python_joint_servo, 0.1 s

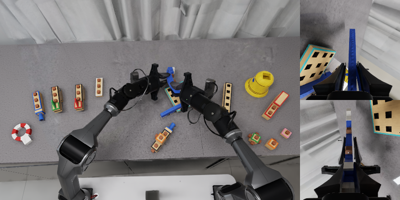R joints 21 81 -61 49 20 58, 394 -92 162, 70 52 -49, -59 3 -81, 14. L joints -31 113 -92 -59 20 -51, 464 -78 109, 56 -70 -44, 59 -3 81, 19. Camera -6 -8 888, 42 1 -91, -2 -100 -2
right.servo_j([0.367, 1.408, -1.068, 0.857, 0.342, 1.016])
right.gripper.move(0.014)
left.servo_j([-0.546, 1.973, -1.606, -1.024, 0.348, -0.888])
left.gripper.move(0.019)

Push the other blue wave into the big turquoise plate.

right.servo_j([0.366, 1.408, -1.068, 0.856, 0.343, 1.014])
right.gripper.move(0.000)
left.servo_j([-0.546, 1.964, -1.600, -1.027, 0.346, -0.881])
left.gripper.move(0.000)
